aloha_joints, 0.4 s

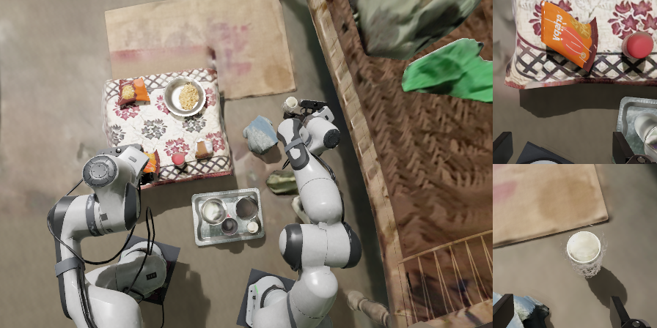R joints 13 42 -4 -96 42 165 -42, 784 -157 196, 48 22 -85, 26 -96 -10, 88. L joints 31 -50 -15 -157 -12 107 -5, 287 344 401, 0 0 -100, 48 -88 0, 88. Camera 289 115 1386, 17 -10 -98, 28 -95 15
[0.536, -0.870, -0.261, -2.741, -0.206, 1.873, -0.084, 1.00, 0.225, 0.737, -0.068, -1.673, 0.738, 2.879, -0.737, 0.99]

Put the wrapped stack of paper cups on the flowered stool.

[0.536, -0.870, -0.261, -2.741, -0.206, 1.873, -0.084, 1.00, 0.202, 0.822, -0.044, -1.592, 0.724, 2.951, -0.812, 1.00]
